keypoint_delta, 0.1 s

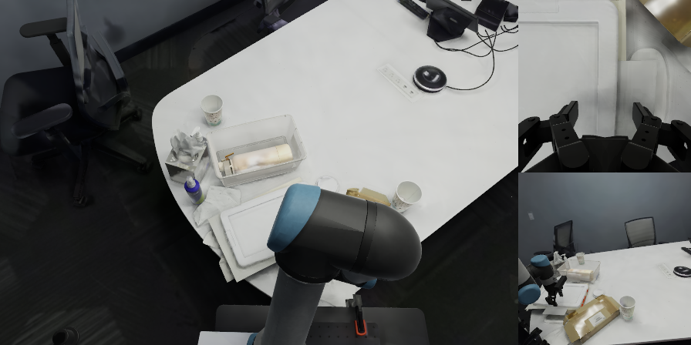R 133 1216 386, -5 99 9, 38 11 -92, 63. Camera 1310, 0 89 46, 100 0 0

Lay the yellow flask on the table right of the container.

R500475502498501501502499492
